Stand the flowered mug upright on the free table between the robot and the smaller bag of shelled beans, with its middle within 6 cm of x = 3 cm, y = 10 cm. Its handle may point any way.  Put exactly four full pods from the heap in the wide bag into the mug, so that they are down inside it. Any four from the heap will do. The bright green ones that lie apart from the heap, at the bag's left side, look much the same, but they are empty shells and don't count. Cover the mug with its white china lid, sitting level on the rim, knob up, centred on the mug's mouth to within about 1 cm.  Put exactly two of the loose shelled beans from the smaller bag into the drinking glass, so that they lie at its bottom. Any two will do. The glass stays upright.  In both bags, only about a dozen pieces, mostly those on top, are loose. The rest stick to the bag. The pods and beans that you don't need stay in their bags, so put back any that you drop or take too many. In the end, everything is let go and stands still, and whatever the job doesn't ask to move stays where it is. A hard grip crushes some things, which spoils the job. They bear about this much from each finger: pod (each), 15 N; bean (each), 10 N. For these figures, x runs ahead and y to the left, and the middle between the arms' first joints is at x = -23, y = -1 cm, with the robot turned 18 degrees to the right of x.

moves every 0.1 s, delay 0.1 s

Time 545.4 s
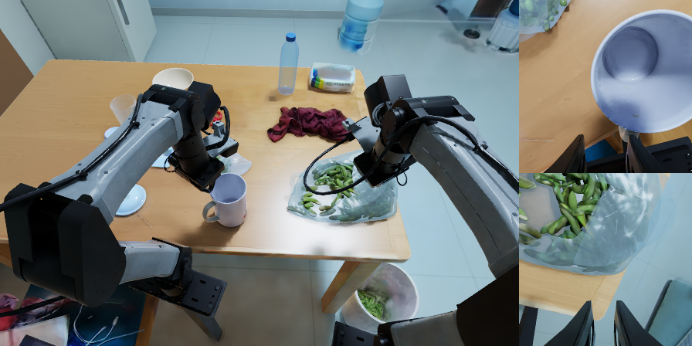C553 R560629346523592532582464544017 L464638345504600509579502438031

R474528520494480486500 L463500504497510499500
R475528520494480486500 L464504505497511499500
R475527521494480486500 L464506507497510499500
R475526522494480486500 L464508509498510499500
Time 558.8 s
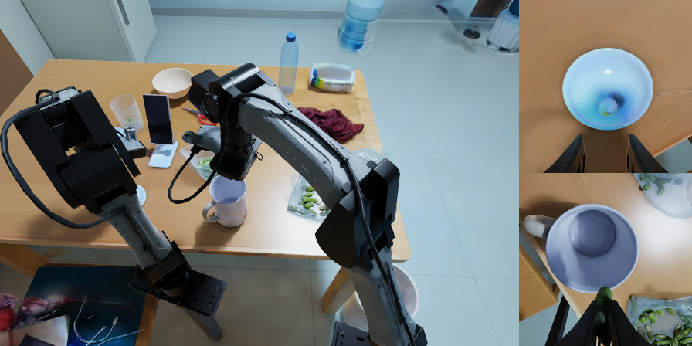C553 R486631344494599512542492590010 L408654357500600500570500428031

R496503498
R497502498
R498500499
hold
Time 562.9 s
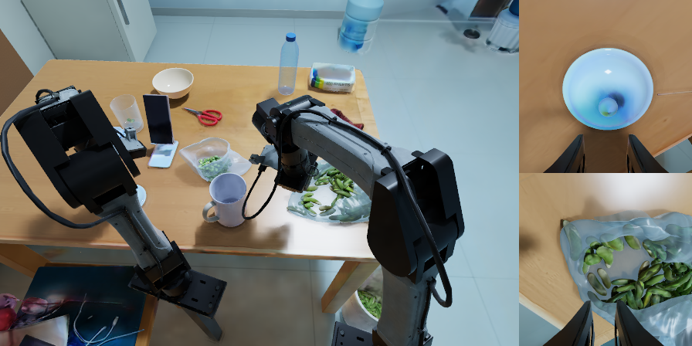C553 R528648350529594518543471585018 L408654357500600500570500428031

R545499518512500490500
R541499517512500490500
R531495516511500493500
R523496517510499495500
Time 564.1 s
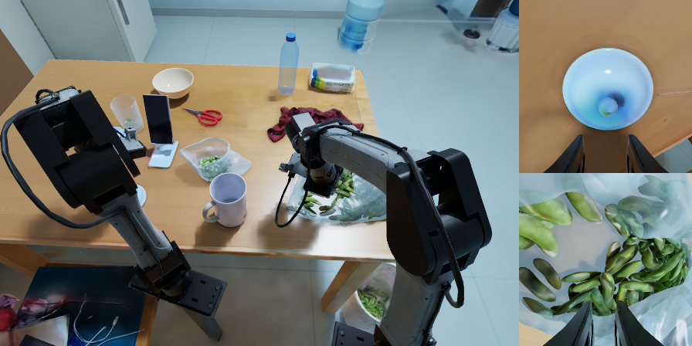C553 R545658357538589526541459582018 L408654357500600500570500428031

R510498505503500498500
R510498505502500498500
R509497505502500498500
R509498504
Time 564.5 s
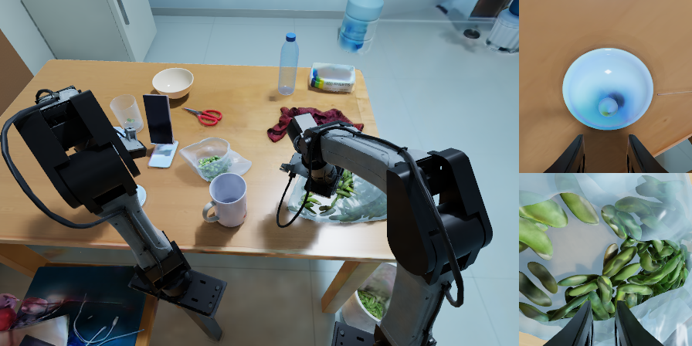C553 R546658357538589527541458581018 L408654357500600500570500428031

R508498503
R508498503
R508497503
R508497502
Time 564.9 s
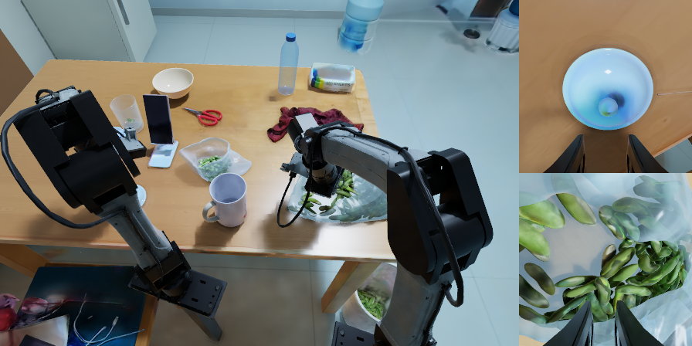C553 R546659358538589527540458581018 L408654357500600500570500428031

R507497502
R507497502
R507497502
R505497501
R502497501
R500497501
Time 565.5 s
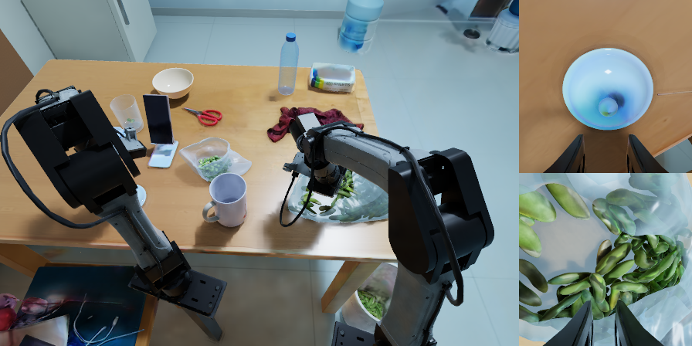C553 R548659358539588527540457581018 L408654357500600500570500428031

R500498500
R499498500
R499498500
R499498500
R499498500
R499498500
R499498500
R500498500
R500498500
R500498500
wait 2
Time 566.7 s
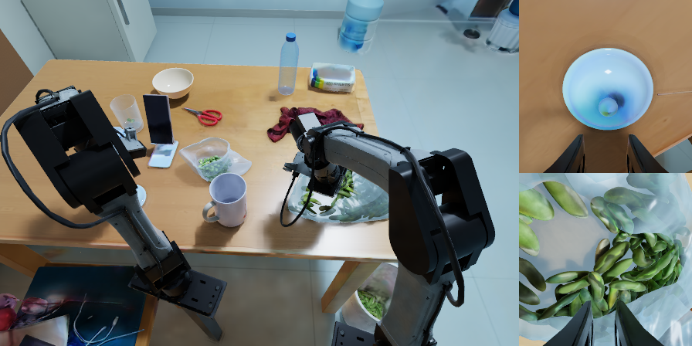C553 R548658358540588528540456581018 L408654357500600500570500428031

hold
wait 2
R502505500496497501500
R504511501491494502500
R506518501488492503500
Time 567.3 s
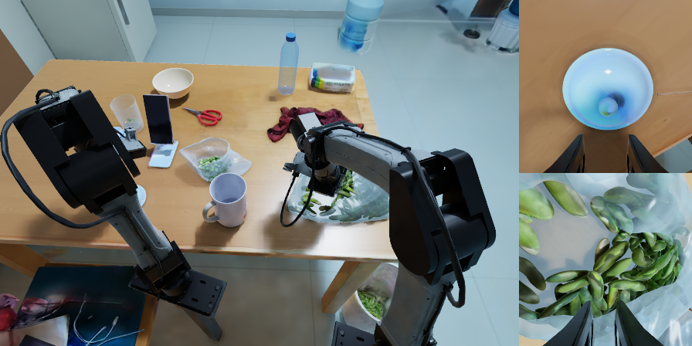C553 R548658358539588527538458582018 L408654357500600500570500428031

R506523502486491503500
R503526502485491502500
R501527501485490502500
R500523500487492502500
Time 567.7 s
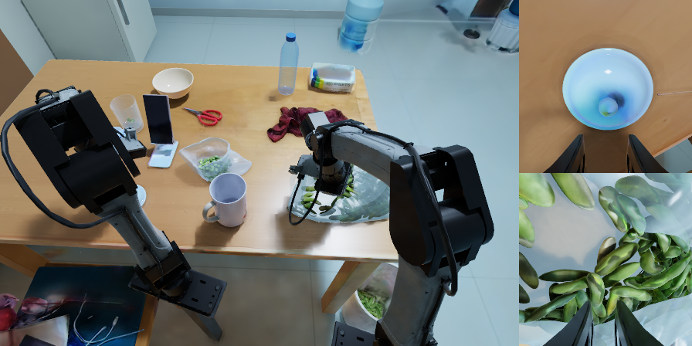C553 R551663359535591521533467589018 L408654357500600500570500428031

R500519500489493503500
R500516501492495502500
R499515500493497502500
R499515500494498501500
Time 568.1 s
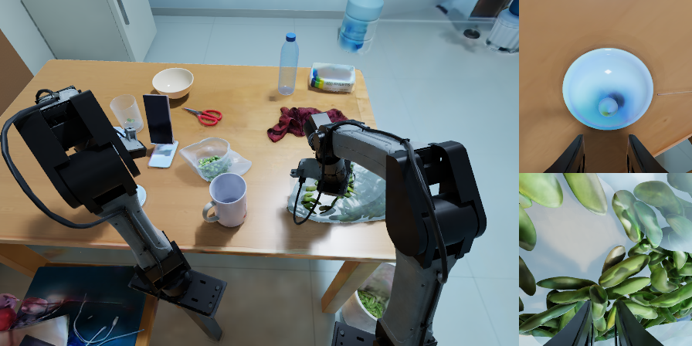C553 R552665359533593517529472592018 L408654357500600500570500428031

R499515500495499501500
R499513501496499501500
R499512501496500501500
R499512500496500501500
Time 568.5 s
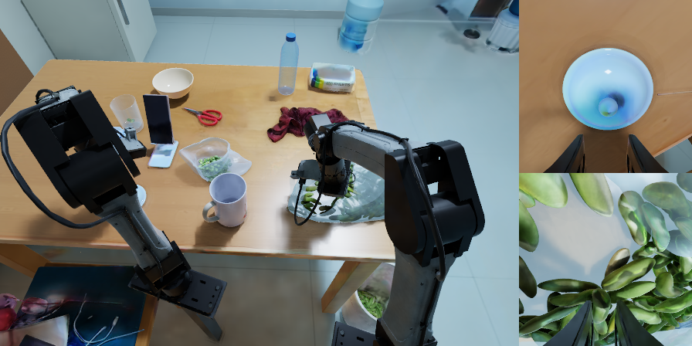C553 R552666359533593517528474592018 L408654357500600500570500428031

R499512500496500501500
R499512500496500501500
R499510500497500501500
R499505501
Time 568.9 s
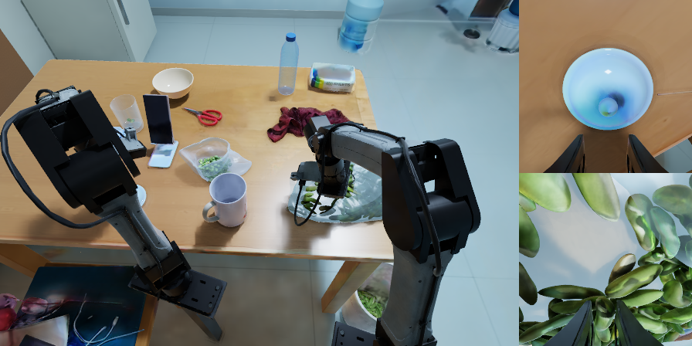C553 R552669358533594514528477593018 L408654357500600500570500428031

hold
R499499502
hold
R500500500500500500491
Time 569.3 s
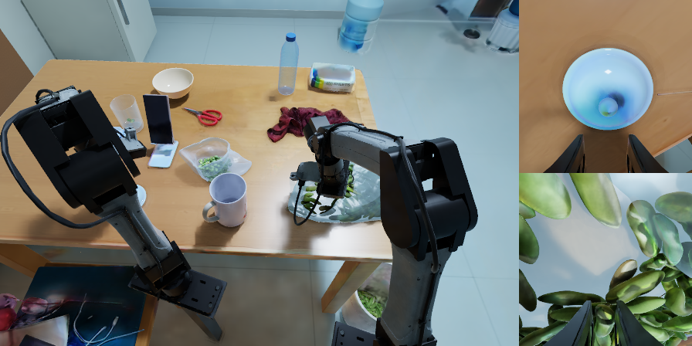C553 R552669359532594514528477593018 L408654357500600500570500428031

R501500499500500500491
hold
hold
hold
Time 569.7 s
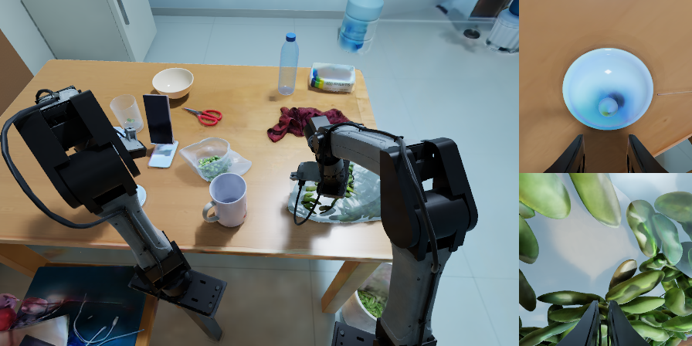C553 R552669359532594514528477593009 L408654357500600500570500428031

hold
R496495499
R492489499
R487480500
R484472499
R482465495
R483460490
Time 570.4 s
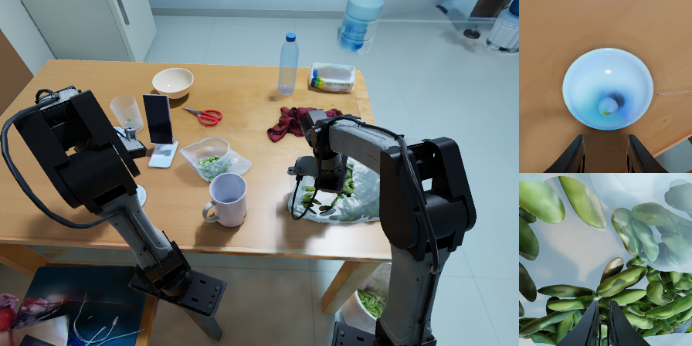C553 R548663361531594515527476593009 L408654357500600500570500428031

R488464489
R492468489
R496475490
R497478491
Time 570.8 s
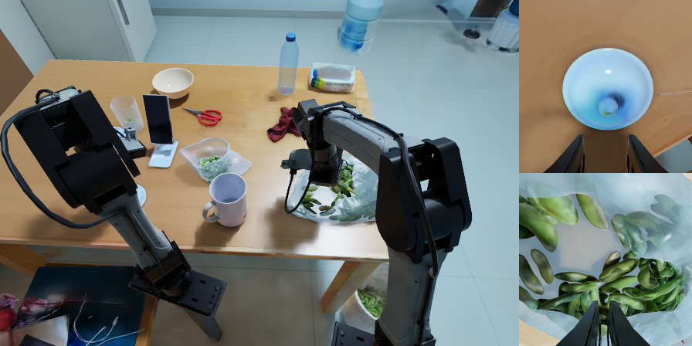C553 R545657359532594513527478594009 L408654357500600500570500428031

R496480494
R496480496
R495481498503501500500
R496483498503501500500
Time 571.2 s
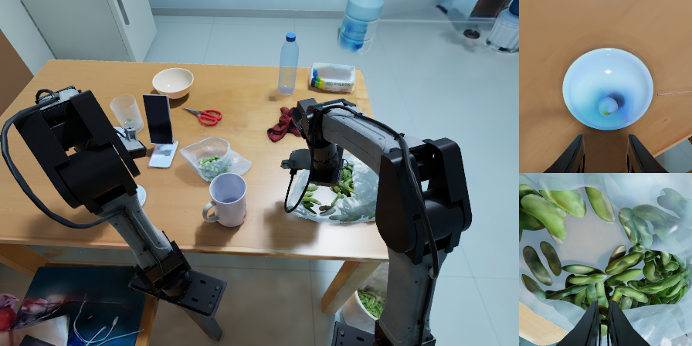C553 R545656358532594511528479594009 L408654357500600500570500428031

R496484498503501500500
R497486498503501500500
R497486498503501500500
R498487499504501501500
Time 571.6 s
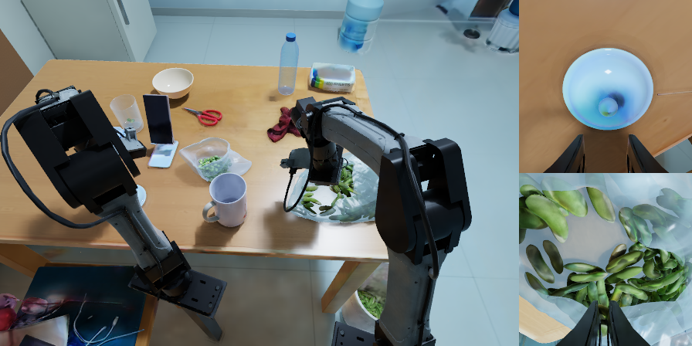C553 R545654357532594511528479594009 L408654357500600500570500428031

R499489500503500500500
R501495501
hold
R501503500
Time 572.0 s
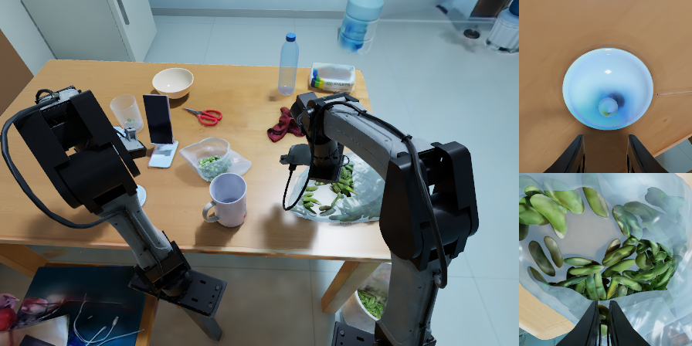C553 R544651358532594514529476593009 L408654357500600500570500428031

R500503500
R500503500
R500503500
R500503500
R500503500
R500503500
R500503500
R500503500
R500503500
R500503500
R500503500
R500503500
R500503500
hold
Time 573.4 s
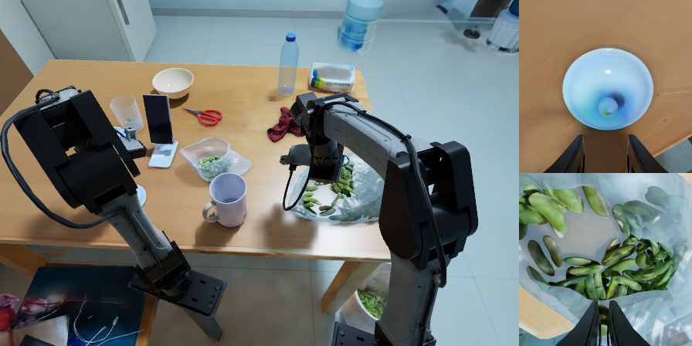C553 R544651358532594514528477593009 L408654357500600500570500428031

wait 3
R492489498500500502500
R485477495
R474469492500500505500
R467468489499500508500
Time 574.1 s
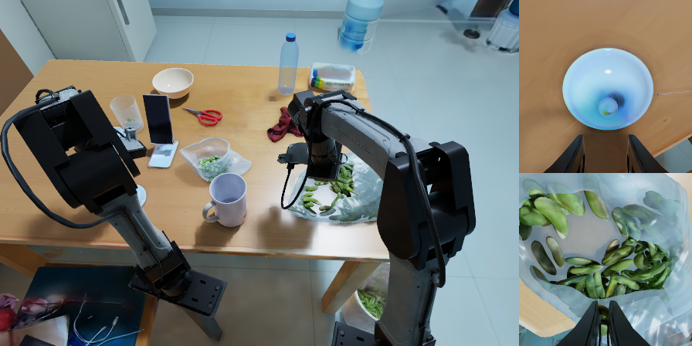C553 R540647358531594516527475593009 L408654357500600500570500428031

R465472485497501510500
R465473483495501511500
R464476483495502511500
R462479482495502511500
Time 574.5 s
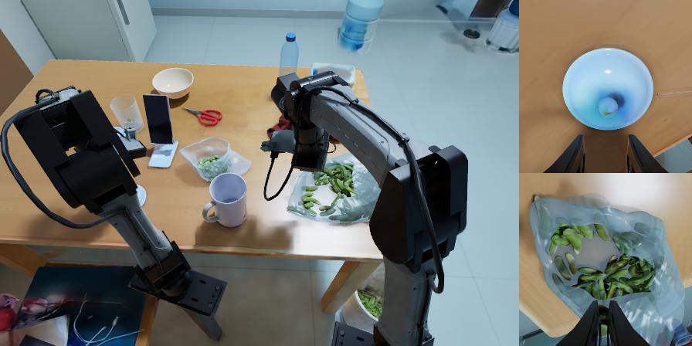C553 R529637357522596518527476593009 L408654357500600500570500428031

R460484480494502511500
R459486480494501511500
R458490481495502511500
R457493481495502511500
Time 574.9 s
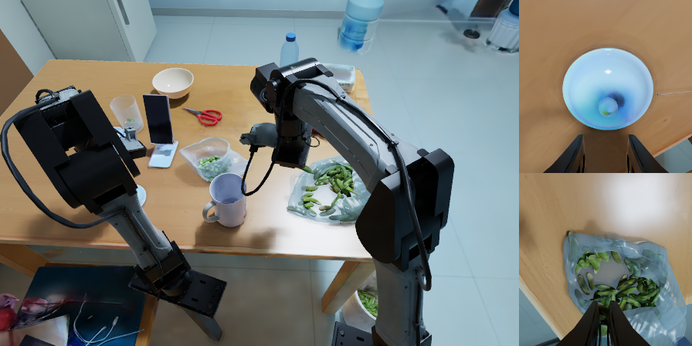C553 R515632353512598516527481594009 L408654357500600500570500428031

R456496482495502512500
R455498483496502512500
R455498484496502512500
R457498486497502511500
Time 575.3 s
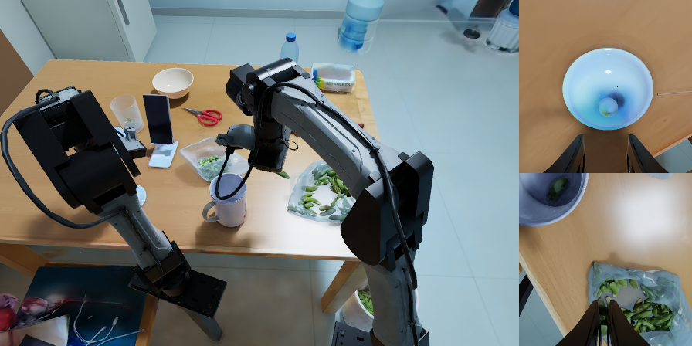C553 R502632349503599514527486595009 L408654357500600500570500428031

R467497490497502510500
R473498491497503509500
R477497493497503508500
R477497495498502508500
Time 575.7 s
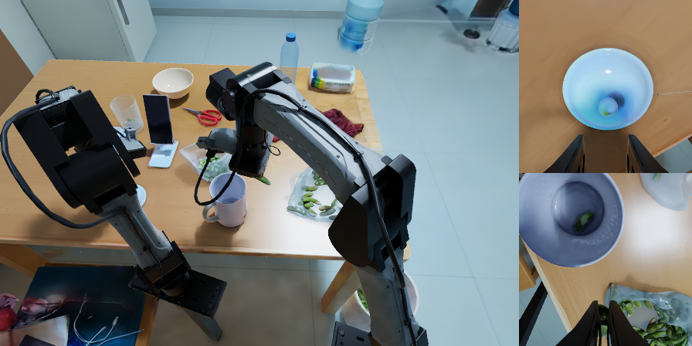C553 R493632346497599512528489595009 L408654357500600500570500428031

R477497495498502507500
R482497495498502506500
R485497496499502505500
R487497495499502504500
